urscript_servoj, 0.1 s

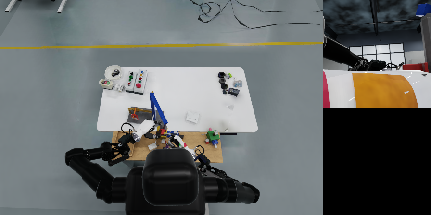R joints -4 -28 36 127 -64 -20 5, 243 2 276, 1 85 52, 100 3 -6, 65, tips -72 99 181, -79 188 199, -69 120 144, -87 119 134, -108 124 126. L joints -51 46 -6 -122 79 24 27, 326 30 199, -19 -87 -46, 98 -20 -3, 64, tips -1 128 174, 1 212 182, 17 144 132, 32 153 122, 53 161 116. Camera -15 8 1237, 44 1 -90, 1 -100 -1
servoj([-0.0707, -0.4970, 0.6316, 2.2117, -1.1127, -0.3449, 0.0850]) # right
rq_move(79) # right
set_thumb([-0.072, 0.099, 0.181]) # right
set_index([-0.079, 0.188, 0.199]) # right
set_middle([-0.069, 0.120, 0.144]) # right
set_ring([-0.087, 0.119, 0.134]) # right
set_little([-0.108, 0.124, 0.126]) # right
servoj([-0.8924, 0.8074, -0.1069, -2.1355, 1.3836, 0.4270, 0.4778]) # left
rq_move(81) # left
set_thumb([-0.001, 0.128, 0.174]) # left
set_index([0.001, 0.212, 0.182]) # left
set_middle([0.017, 0.144, 0.132]) # left
set_ring([0.032, 0.153, 0.122]) # left
set_little([0.053, 0.161, 0.116]) # left

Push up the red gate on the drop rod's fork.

servoj([-0.1023, -0.6427, 0.6927, 2.2246, -1.0583, -0.2773, 0.1540]) # right
rq_move(83) # right
set_thumb([-0.072, 0.100, 0.181]) # right
set_index([-0.079, 0.187, 0.200]) # right
servoj([-0.8924, 0.8074, -0.1069, -2.1356, 1.3836, 0.4276, 0.4787]) # left
rq_move(123) # left
